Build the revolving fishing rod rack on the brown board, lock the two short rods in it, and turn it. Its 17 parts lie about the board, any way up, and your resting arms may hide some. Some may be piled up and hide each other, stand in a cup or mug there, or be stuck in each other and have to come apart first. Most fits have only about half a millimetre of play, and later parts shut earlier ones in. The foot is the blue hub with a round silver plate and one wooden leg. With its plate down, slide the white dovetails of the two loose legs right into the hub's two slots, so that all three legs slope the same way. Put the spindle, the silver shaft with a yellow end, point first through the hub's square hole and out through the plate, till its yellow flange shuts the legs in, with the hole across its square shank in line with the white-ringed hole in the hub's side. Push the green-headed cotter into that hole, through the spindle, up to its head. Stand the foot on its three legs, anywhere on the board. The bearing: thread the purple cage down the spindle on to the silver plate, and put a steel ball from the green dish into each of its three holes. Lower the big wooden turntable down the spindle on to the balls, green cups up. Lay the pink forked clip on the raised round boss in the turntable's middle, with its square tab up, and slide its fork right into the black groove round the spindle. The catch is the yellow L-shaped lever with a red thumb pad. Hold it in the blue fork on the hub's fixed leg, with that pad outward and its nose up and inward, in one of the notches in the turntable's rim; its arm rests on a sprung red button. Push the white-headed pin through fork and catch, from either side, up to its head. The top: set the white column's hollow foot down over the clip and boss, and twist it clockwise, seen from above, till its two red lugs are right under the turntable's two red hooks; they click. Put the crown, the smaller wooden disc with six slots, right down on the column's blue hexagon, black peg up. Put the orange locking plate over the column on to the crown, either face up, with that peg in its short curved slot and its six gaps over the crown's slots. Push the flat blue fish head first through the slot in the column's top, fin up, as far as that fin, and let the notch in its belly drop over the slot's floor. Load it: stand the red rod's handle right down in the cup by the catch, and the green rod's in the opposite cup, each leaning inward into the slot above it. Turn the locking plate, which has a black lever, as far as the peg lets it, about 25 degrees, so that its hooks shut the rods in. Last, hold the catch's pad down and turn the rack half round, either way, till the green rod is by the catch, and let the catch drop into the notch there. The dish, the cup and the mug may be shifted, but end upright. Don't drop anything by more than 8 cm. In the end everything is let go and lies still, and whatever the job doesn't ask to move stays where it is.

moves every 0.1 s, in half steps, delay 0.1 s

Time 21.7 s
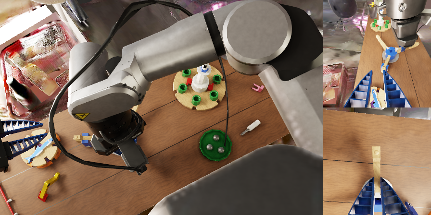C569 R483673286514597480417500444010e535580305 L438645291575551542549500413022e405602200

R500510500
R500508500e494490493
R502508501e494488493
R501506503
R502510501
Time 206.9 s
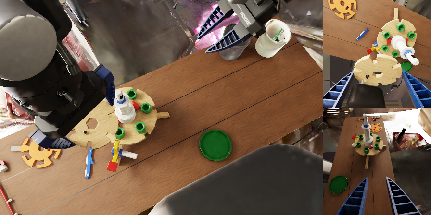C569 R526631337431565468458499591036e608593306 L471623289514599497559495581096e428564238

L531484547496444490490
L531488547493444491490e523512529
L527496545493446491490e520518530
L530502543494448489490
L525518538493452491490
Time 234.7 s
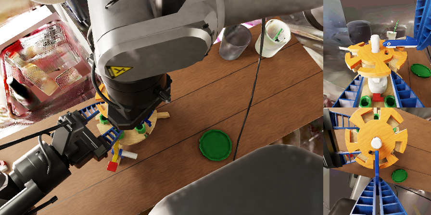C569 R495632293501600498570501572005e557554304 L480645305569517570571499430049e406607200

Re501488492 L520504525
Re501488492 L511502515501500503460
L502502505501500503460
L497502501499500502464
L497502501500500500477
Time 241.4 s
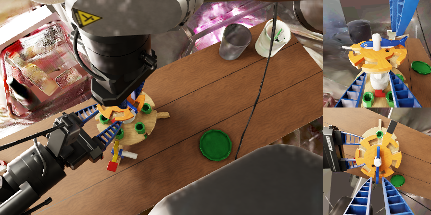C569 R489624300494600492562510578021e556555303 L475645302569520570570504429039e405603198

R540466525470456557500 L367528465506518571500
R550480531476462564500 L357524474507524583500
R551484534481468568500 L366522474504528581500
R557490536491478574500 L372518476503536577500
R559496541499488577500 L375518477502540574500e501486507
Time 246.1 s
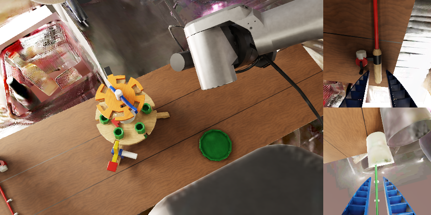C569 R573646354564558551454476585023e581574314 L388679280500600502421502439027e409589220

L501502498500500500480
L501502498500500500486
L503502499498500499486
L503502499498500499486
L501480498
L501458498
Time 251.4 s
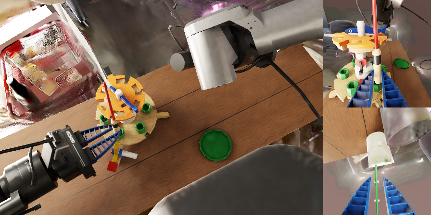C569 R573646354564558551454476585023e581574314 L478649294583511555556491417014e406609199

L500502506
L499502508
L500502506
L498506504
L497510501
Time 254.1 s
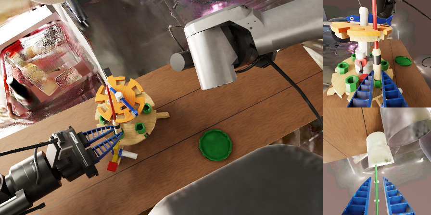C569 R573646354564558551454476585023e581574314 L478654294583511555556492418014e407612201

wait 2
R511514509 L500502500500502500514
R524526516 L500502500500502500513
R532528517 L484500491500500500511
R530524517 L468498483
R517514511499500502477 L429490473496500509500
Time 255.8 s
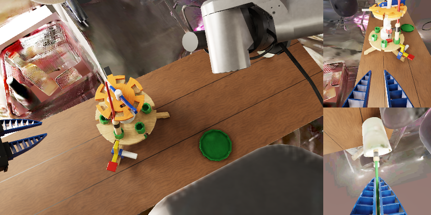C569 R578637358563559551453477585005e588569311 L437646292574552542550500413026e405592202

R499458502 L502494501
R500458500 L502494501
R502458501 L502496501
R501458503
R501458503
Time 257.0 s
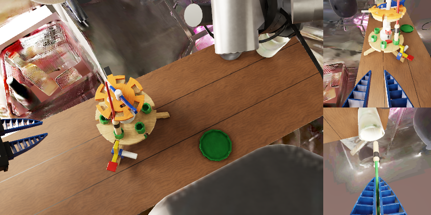C569 R577623358563560550456474586005e588560307 L438645292575552542549500413026e405592202

R390480516527538556496
R393482515528544559496
R398484512525548560496
R401486509523550561496
R405488505519554560496
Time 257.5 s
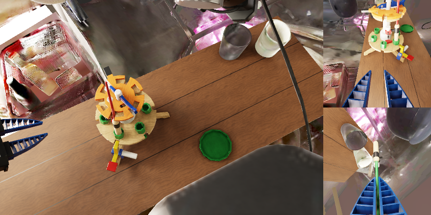C569 R552620361547577544511446583005e576559308 L438645292575552542549500413026e405592202

R408490499515556558496
R412494494510558556496
R415496491508560555496
R419498487504562554496
R421498483500562552496
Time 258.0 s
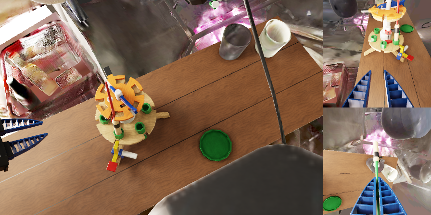C569 R530618359524591534575460552005e569559308 L438645292575552542549500413026e405592202

R422500479497564550496
R424502475493564549496
R428504471488566545496
R431506468486566544496
R432508461483566543496e515520510
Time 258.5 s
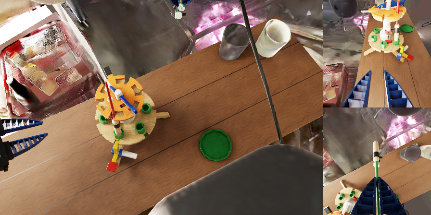C569 R510618353499598522600502496005e567560309 L438645292575552542549500413026e405592202

R438508455479566541496e521524513
R438512447473564539496
R441512444470564535496
R445516439467564532496
R448518431466562531496
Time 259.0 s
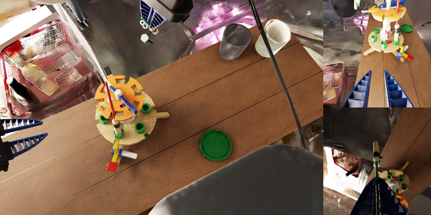C569 R494620340474596509572526436005e573564311 L438645292575552542549500413026e405592202

R455520425465556527496
R463520422465550522496e535526505
R473518429472538517496e526524506
R480516438478528512496
R490508466489514506496
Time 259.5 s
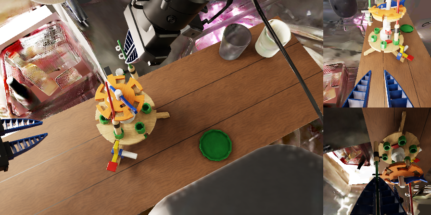C569 R483625322455589498530512405005e581568312 L438645292575552542549500413026e405592202

R500504489
hold
hold
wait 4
R501498498501498498496
R502496494501496498496
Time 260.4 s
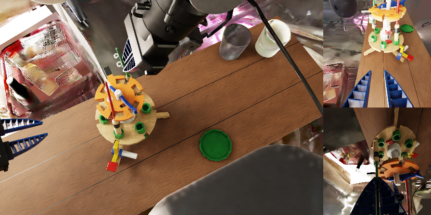C569 R483626319454589497526510404005e582569312 L438645292575552542549500413026e405592202

R499496491
R497498490
R496498488
R497498492
R497500490
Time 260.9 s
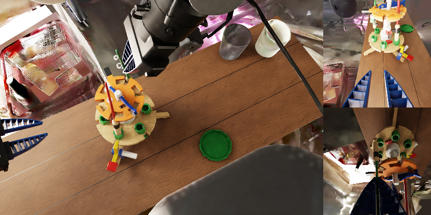C569 R483625318455589497527510404005e582568312 L438645292575552542549500413026e405592202

R497500490
R498500488
R499500493
R499500493
R497500492
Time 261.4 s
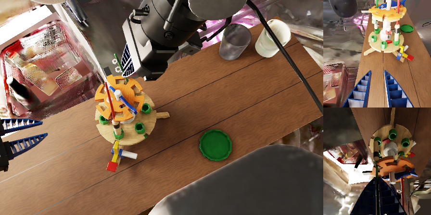C569 R482625316455589496527510404005e582568312 L438645292575552542549500413026e405592202

R497500490
R499500493
R500500496
hold
hold
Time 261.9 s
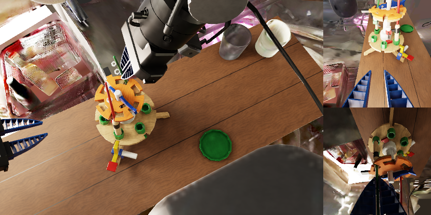C569 R482625315454589496528510404005e581568312 L438645292575552542549500413026e405592202

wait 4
R498502499500498500496
R496504498501496498496
R498506499
R500508500
R501506503
R501508503
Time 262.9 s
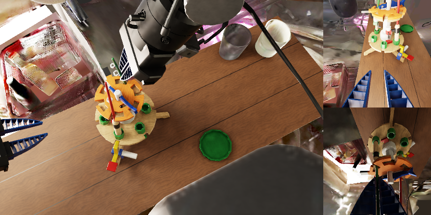C569 R481626314455589496529510405005e580568312 L438645292575552542549500413026e405592202

R501510503
R502512501
R502508501
R502508501
R501510503
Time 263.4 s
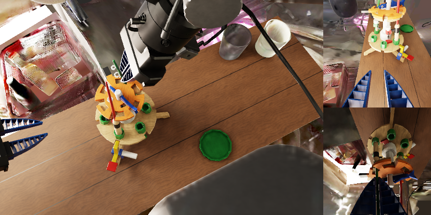C569 R481628314455589496529510405005e581569312 L438645292575552542549500413026e405592202

R501510503
R501510503
R502506501
R502504501
hold
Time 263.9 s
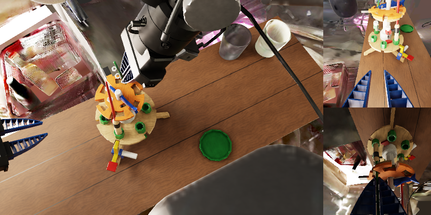C569 R482629315455589496529510405005e581569312 L438645292575552542549500413026e405592202

hold
hold
R500500500500500500514
R500500500499500502514
R500500500499500502511
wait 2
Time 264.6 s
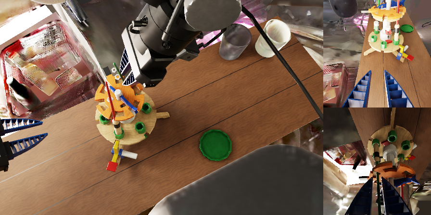C569 R482630315455589496529510405017e581569312 L438645292575552542549500413026e405591202

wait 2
R508482501
R519462501
R519442512504484500484 L521504463520498515474
R515432521509468499484 L541510426537496530474
R502438527512458503493 L577532412537496537486
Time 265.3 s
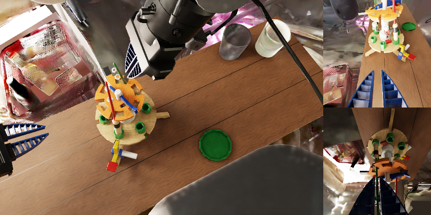C569 R486622316456590493538512408004e582568311 L440645288570552549550514414007e405589195

R493450523512450503500 L602548429535496536500
R487468521512450503500 L618558444530498534500
R482478517511454505500e449518509 L615566456526496532500
R479490513509454506500e447522509 L603560481520498525500
R477498510509450506500 L591556500511498515500
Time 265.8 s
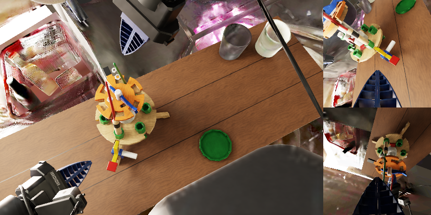C569 R484613321459590485574523437000e572569312 L464658276549554568540555427000e408581178

R470510509510446506500 L552532506508500507500
R465518507511440509500 L524508499
R454538503511434511500
R445554497512432513500
R447566487508444512500
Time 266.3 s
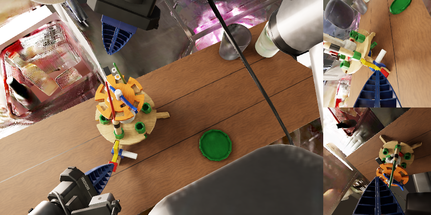C569 R475618322464589473593535490000e555574312 L473663276547554570538560429000e406590183

R455572484504456510500
R476546490502478505500
R493518497
hold
hold
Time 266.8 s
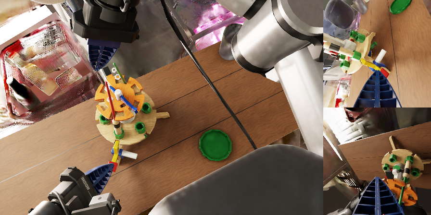C569 R468628320466588467590540515000e543579310 L473663276546554571538560430000e406590183

hold
R496514498 L498506499
R492526493 L497512501
R492532488 L497514501
R494532489 L498514499
R503522497 L498508499
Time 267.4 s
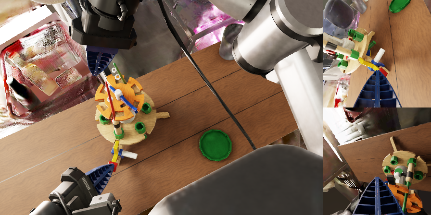C569 R466633318466588467590541515000e544581310 L473665276546553571538560430000e406591183

R511514505499502497500 L498504499
R514506512500504500500
R516504513500504500500
R519502512500506500500
R516500509
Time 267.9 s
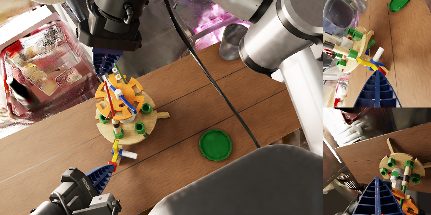C569 R469635320465588468591540513000e548583312 L472666276546554571538560430000e406592183

R516500509500504500500
R517500507500506500500
R519500508500506500500
R519502506498504499500
R517502505498504499500
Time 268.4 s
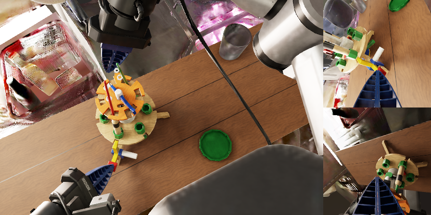C569 R473635322464588470591540508000e553583314 L472666276546554571538560430000e406592183

R518500503500506500500
R513500501e520492504
R504500500
hold
hold
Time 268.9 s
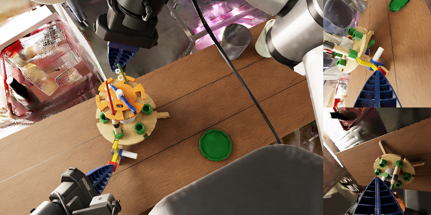C569 R476635323463588471592540505000e558583315 L472666276546554571538560430000e406592183

hold
hold
L499508502499502502500
L499516502
L500518500
L501516498
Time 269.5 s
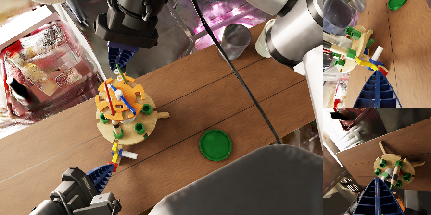C569 R476635323463588471591540505000e558582315 L472668276547554570537560429000e406593184

L502514501
L501514503
L499508502
L498504499
hold
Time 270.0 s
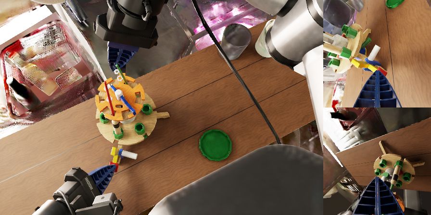C569 R476635323463588471591540505000e558582315 L473670277547554570537560429000e405596184

hold
R509502499
R515502500
R523502501498504499500
R525500502497506501500
R528500501499508502500
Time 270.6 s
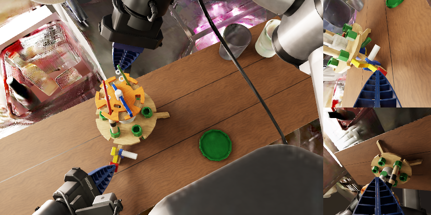C569 R479635323463588471592540504000e561583315 L473670277547554570537560429000e405596184

R530500499500510500500
R532500496500508500500
R531500493500508500500
R530500491500510500500
R529500488500510500500
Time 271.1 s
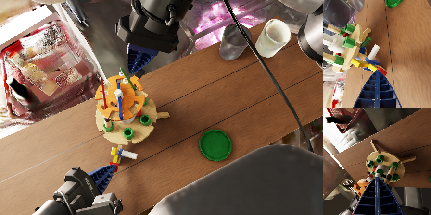C569 R486635322461588474592540497000e572582316 L473670277547554570537560429000e405596184

R528500483502508501500
R527500481502508501500
R525500480500508500500
R524500479500508500500
R520500478500508500500
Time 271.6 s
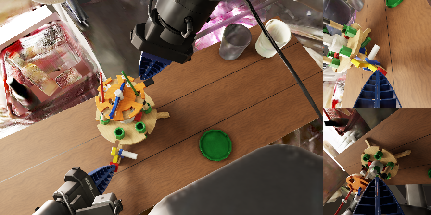C569 R493635317459588477591540490000e583581315 L473670277547554570537560429000e405596184

R519500475500508500500e533506494
R517500474500508500500e531506493
R516500472500508500500
R511500472502510501500
R509502471502508501500
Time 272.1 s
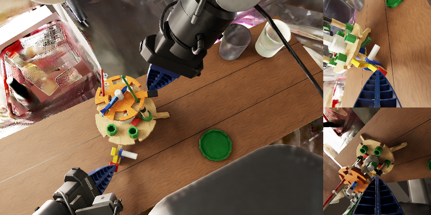C569 R496635311457588480590540483000e590581313 L473670277547554570537560429000e405596184

R508502471500508500500
R505500472500508500500
R501500470502508501500
R499500471502510501500
R497500471502510501500
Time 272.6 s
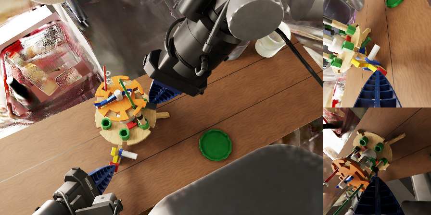C569 R497635303455588483588540475000e594579311 L473670277547554570537560429000e405596184

R494500472503510499500
R492500471501508498500
R488498471500508500500
R485500474502508501500 L498494499
R485500474502506501500e484506507 L499486497
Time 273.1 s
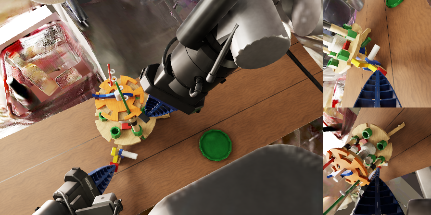C569 R495635296455588488586540467000e593577311 L473670277547554570537560429000e406595184

R484500476500506500500e482508508 L498480499
R483500478500506500500 L500476500
R482500482502506501500 L500474500
R481500484502506501500 L502474501
R482500486500506500500 L502484501
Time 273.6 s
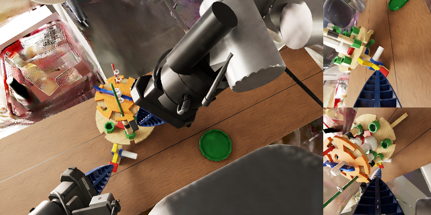C569 R491635291454588492583540461000e589577313 L472666276546554570537560429000e406591183

R482500486500506500500 L502492501
R481500488
R480500490502504501500
R483500493499506502500
R485498494500504500500
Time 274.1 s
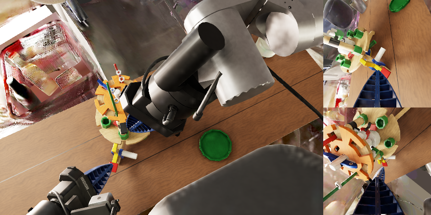C569 R486635289454588494581540457000e583577314 L472664276546554570537560429000e406590183

R486500497
R486498498502502501500
R487500499499504502500
R488500497500504500500
R490500498
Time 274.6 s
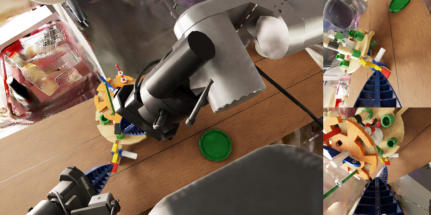C569 R483635288453588495580540455000e580576314 L472664276547554570537560429000e406590183

R490498498502502501500
R493498501
hold
hold
hold
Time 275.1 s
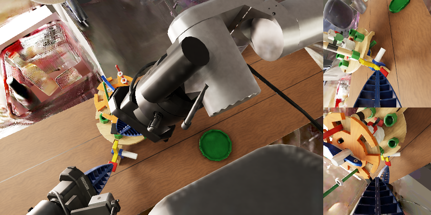C569 R482635287453588496579540454000e578576314 L472664276547554570537560429000e406588182

hold
R507500503 L493482491
R516500504499498502500 L484464481
R527478502 L463458470500498500540
R536456502 L451462467493496506540
R520464504 L463482474497498507530
R505486504 L482492491504502500510
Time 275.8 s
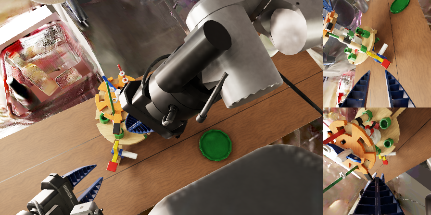C569 R487630288453588495579540454000e584574313 L466656271545557569537558428034e410577175

R529486508501498498540 L485494494507498499500
R529486508501498498540 L471484482507498499500
R512492507500502500531 L476484486506506496500
R530488506500500500512 L461472473506508496500e530430501
R568486519 L468474478504510495500e524430514
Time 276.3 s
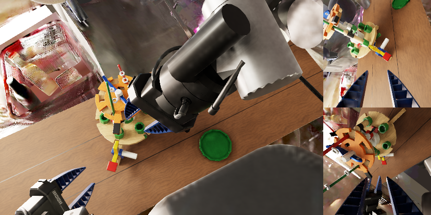C569 R491627289453588495580540455039e590573311 L461654269541556572540560431039e413573171

R588490534 L485488468498514495500e519436523
R593498536e603502449 L511504461491520494500e512454524
R592498535e599496437 L518512466491518496500e505472519
R594500534 L508512481494508500500
R593498536 L500504496
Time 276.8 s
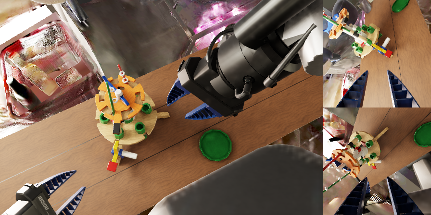C569 R513625296453588495580541457040e611571300 L458651266546554570537560429039e416565172

R557500523
R520502510
hold
hold
hold
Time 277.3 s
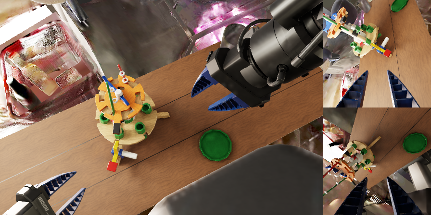C569 R522625300453588496580540455040e620567290 L458652266546555570537559429039e416565172

hold
hold
hold
hold
hold
